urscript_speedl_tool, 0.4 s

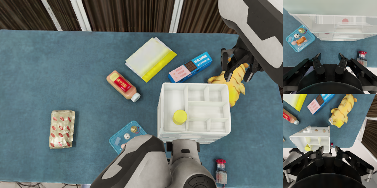R 268 531 265, -1 94 -35, 100 0 -2, 45. L 111 758 50, 1 97 24, 100 -1 -2, 65. Camera 852, -1 93 37, 100 1 0

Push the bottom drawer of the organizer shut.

halt
